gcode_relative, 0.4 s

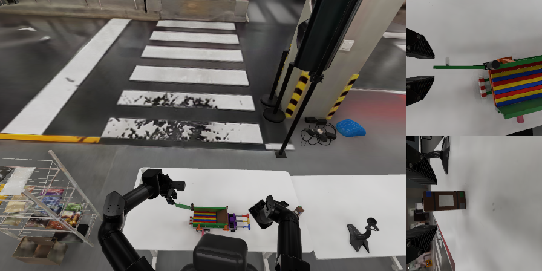R 476 -550 87, 24 -81 -53, 97 24 6, 62. L 513 210 167, -4 -25 -97, -98 21 -1, 27. Camera -95 78 1398, 69 -4 -72, -2 -100 3

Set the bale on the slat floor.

T1 G91 G1 X1.3 Y-11.9 Z-6.5 A-2.0 B1.5 C3.7 S61.9
T2 G91 G1 X0.0 Y0.0 Z0.0 A0.0 B0.0 C0.0 S27.8
